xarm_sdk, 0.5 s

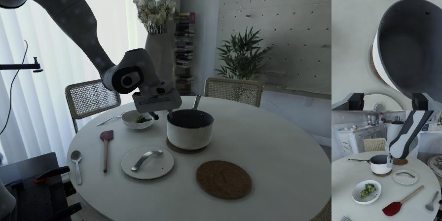R 600 36 143, 31 -15 -94, 47 -83 29, 53. Camera 189 -600 484, 51 77 -38, 83 -56 -1
arm.set_servo_cartesian([599.7, 35.6, 143.5, 163.1, -10.9, 32.8])
arm.set_gripper_position(583)

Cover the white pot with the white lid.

arm.set_servo_cartesian([526.2, -5.3, 113.8, 171.1, -5.6, 25.8])
arm.set_gripper_position(545)
